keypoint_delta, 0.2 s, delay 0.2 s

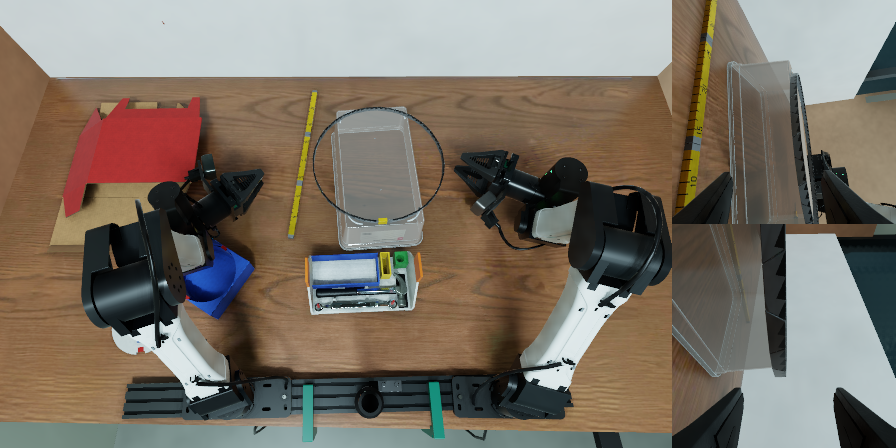R 251 708 413, -90 0 44, 0 -100 0, 48. L -175 714 384, 74 11 67, 22 -97 -7, 47. Camera 820, -2 93 37, 100 2 0

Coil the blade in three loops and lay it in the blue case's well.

R500500500500505500500496500 L549514587535468429564480416
